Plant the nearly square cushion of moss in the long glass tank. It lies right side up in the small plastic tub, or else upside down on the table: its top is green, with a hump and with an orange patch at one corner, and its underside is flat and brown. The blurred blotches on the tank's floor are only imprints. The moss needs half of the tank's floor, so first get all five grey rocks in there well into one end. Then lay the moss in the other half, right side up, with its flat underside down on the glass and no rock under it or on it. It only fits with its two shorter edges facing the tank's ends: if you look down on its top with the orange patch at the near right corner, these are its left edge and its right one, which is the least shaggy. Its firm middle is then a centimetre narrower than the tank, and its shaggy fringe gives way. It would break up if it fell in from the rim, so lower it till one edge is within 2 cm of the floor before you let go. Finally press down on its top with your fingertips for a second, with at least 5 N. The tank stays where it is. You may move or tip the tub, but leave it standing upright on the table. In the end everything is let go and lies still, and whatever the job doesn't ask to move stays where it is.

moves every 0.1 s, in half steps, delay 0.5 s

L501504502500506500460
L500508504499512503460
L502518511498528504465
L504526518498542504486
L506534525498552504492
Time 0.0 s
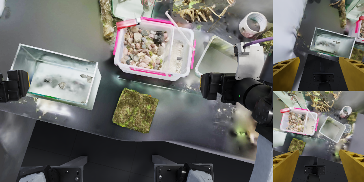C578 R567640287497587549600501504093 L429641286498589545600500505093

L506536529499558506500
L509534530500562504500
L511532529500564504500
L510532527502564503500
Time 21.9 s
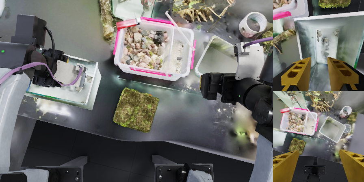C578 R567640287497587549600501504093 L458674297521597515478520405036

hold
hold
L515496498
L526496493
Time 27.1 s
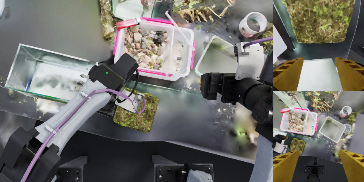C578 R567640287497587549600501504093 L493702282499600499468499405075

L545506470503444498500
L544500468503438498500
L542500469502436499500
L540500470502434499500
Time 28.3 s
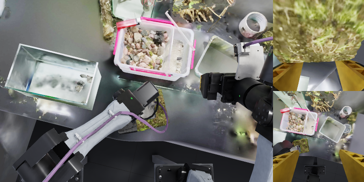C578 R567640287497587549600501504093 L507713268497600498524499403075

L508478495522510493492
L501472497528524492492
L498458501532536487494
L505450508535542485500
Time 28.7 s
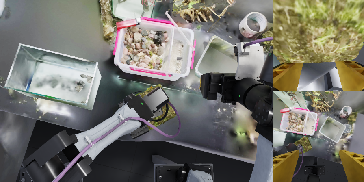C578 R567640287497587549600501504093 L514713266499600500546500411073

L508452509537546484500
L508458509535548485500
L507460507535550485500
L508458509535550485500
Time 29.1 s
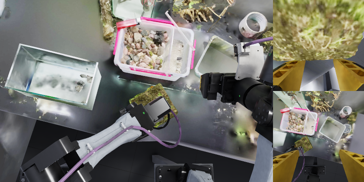C578 R567640287497587549600501504093 L512713262498600507538507408064

L511454510537550484500
L512454509537550484500
L514454508539550483500
L514454508537550484500
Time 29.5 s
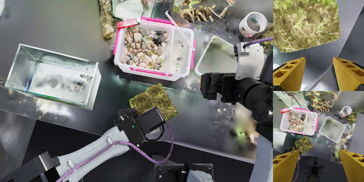C578 R567640287497587549600501504093 L510710261504598517519516403063

L516454507537550484500
L517452508539550483500
L516452507539550483500
L517452504539550483500
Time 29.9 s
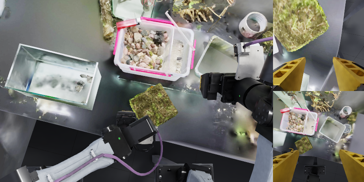C578 R567640287497587549600501504093 L507708259514595529493530405063

L519450505536550482500
L518450503536550482500
L520450502535552481500
L520450497535552481500
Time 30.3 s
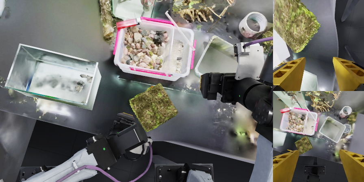C578 R567640287497587549600501504093 L505705257525590536471543414063

L522452501532552480500
L525454503531550481500
L539466513523540481500
L550474520519530481500
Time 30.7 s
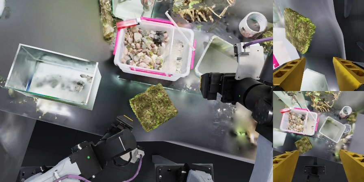C578 R567640287497587549600501504093 L503702256537583541453555431063

L555478525514520482500
L551482522510514482500
L542476519510510482500
L540470520509506480500
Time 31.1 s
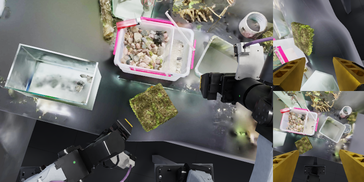C578 R567640287497587549600501504093 L503700255548578541440563450063

L539470521507504481500
L537476522506502482500
L539476521504502483500
L541470524505502481500
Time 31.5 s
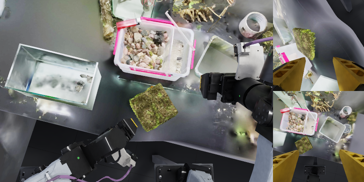C578 R567640287497587549600501504093 L507703257551577539437564456063

L540466522505502481500
L537458522506502480500
L536454520506502480500
L536454520506500480500
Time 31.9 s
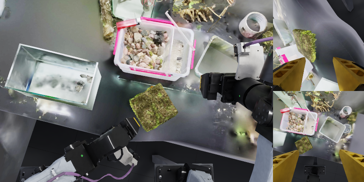C578 R567640287497587549600501504093 L509705258551576539436564458063

L533454519506500480500
L533454519506500480500
L533454519506500480500
L533454519506500480500
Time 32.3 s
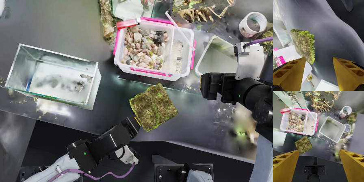C578 R567640287497587549600501504093 L509706258551577538436564458063

L533456519506500480500
L533456519506500480500
L532456518506500482500
L532458518506500482500
L529458517506500482500
L529458517506500482500
L529458517506500482500
L529458517506500482500
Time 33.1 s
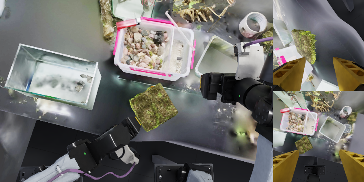C578 R567640287497587549600501504093 L510706259552576539436565458063

L529458517506500482500
L528460515506500482500
L521470511503500486500
L512482504502500492500
L507488503
L505490504
L507488503
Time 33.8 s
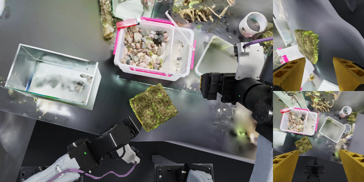C578 R567640287497587549600501504093 L511703260554574540438567459063

L507490503
L506490501
L504490502
L504490502
L506490501
L506490501
L504490502
L504490502
L507498507500502496500
L507504512500506496500
L512516523500510496500
L515530528501514497500
L525530525501514497500
L533522519502512496500
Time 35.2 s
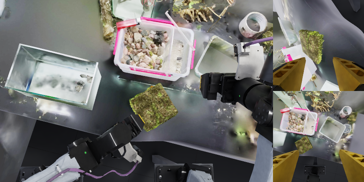C578 R567640287497587549600501504093 L513702260556572540440569460063

L542510519505510492500
L544504522505506492500
L545502524503504493500
L548500524502504496500
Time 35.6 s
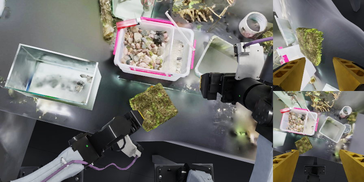C578 R567640287497587549600501504093 L513706264557573538439568460063

L547504523
L546504521
L535506511
L526506505
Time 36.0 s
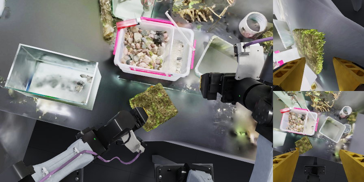C578 R567640287497587549600501504093 L519709268559572537439569462063

L516506499
L511506495
L507506493
L506506491
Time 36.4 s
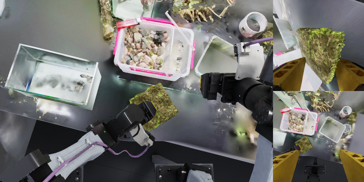C578 R567640287497587549600501504093 L525709273560571537439570463063

L505506492500502500460
L505506492500502500460
L505506492500502500460
L497516488496502505469
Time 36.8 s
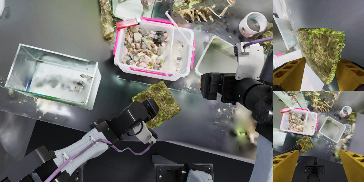C578 R567640287497587549600501504093 L527709274560571537439570463063

L492522486495500508472
L492524486495500510473
L490524487495500510473
L490514487495500510490
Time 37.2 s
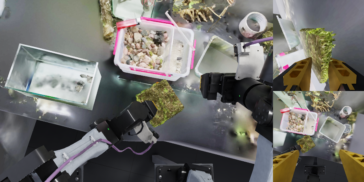C578 R567640287497587549600501504093 L528707275562568538441573465030

L490502487495500510490
L492476486495500508490
L490450487495500508490
L486436485495500510476
L478438480492498514481
L477436479492498514483
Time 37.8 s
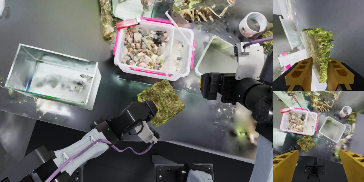C578 R567640287497587549600501504093 L529707275563567538442574465027

L483418484496498509484
L488428489498498508484
L488448489496498509490
L487486487494498513490
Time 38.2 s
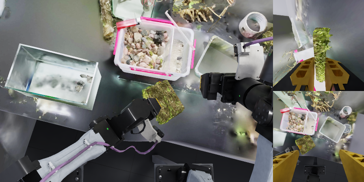C578 R567640287497587549600501504093 L531695276565565539444576467017

L486510485492498514490
L487512487493498511490
L491508489496498509490
L495502492499498506490
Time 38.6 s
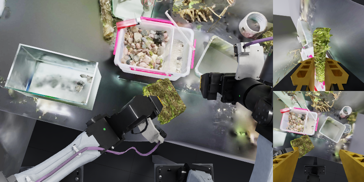C578 R567640287497587549600501504093 L531682276565566539444575466016

L497500495
L497500495
L497500495
L497500495
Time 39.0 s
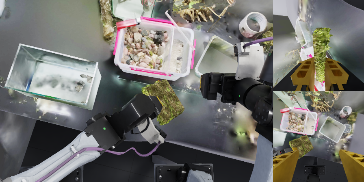C578 R567640287497587549600501504093 L529683275562569537441572464016

L497500495
L499500494
L499500494
L499498494
L499496498
L499496498
L499496498
L499496498
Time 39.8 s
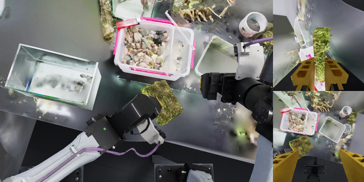C578 R567640287497587549600501504093 L529683274561570537440571464016

L494480494498496501490
L489466490497494502490
L477428481494486501490
L463394471493480500490
L447372467490472499490
L432372467487466501490
L410402480484458508490
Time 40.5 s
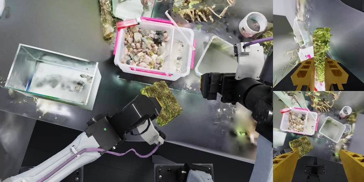C578 R567640287497587549600501504093 L528683274559572536439570463016

L390430490481454512490
L373452504481448514490
L363456514482444513490
L369458520486444511490
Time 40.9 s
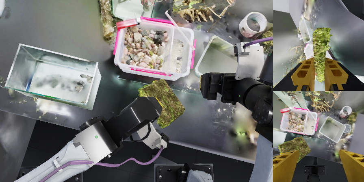C578 R567640287497587549600501504093 L525662271559569541446572457016

L380460516488450507490
L396466511488458507490
L396474511490462506490
L396478511490464506490
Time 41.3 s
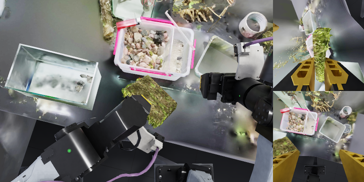C578 R567640287497587549600501504093 L512649272548574548455567442016

L398482509490466506490
L398488509492470505490
L399492508492474505490
L398498507492478505490
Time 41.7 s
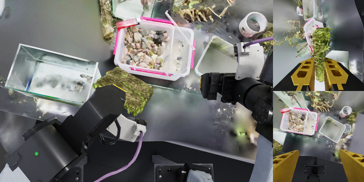C578 R567640287497587549600501504093 L497642276536576554468564430016

L432498497492490503490
L437500497491494501490
L435500498492494498490
L419500503490490499490
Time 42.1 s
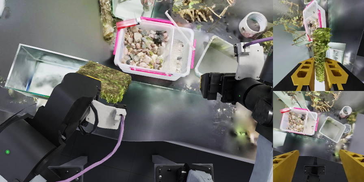C578 R567640287497587549600501504093 L484640280525579557478562424016

L423514505485488498490
L432526507476486496490
L452550511464484492490
L466566514458482489490
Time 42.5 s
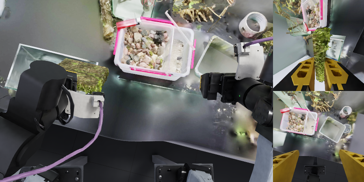C578 R567640287497587549600501504093 L469640284516581556488558420016

L482572509456482485490
L490564504458480486490
L496546498467480485490
L500538496471480487490
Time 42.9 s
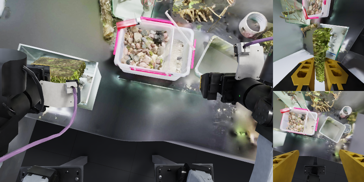C578 R567640287497587549600501504093 L455641287509585553499553415016

L497534492474480488490
L500532493477482489490
L499532491477484489490
L499528491478486490490
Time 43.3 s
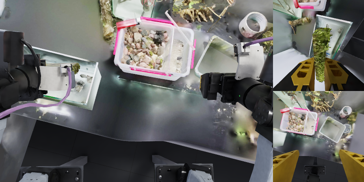C578 R567640287497587549600501504093 L452650291508592538507538408016

L500522488480488491490
L500522488480490491490
L500524486480488491490
L502524487480490491490
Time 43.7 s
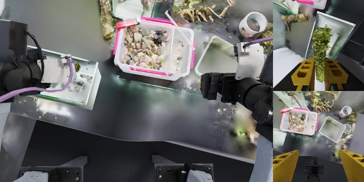C578 R567640287497587549600501504093 L452654293508595531517530406016

L500522486483492492490
L502516485484494493490
L501512483487494494490
L503512482487496494490
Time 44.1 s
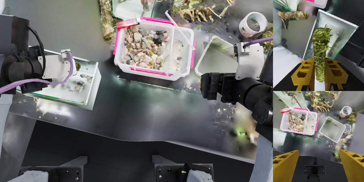C578 R567640287497587549600501504093 L452656295508596528521526406016

L503512482487496494490
L503512482487496494490
L503512482487498494490
L503512482487498494490
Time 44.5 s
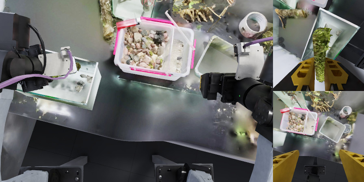C578 R567640287497587549600501504093 L452658295508596526523524406016

L503512482487498494490
L503512482487498494490
L503512482487498494490
L503512482487498494490
L502510485490498495490
L500506488493498497490
L500504493
L501504494
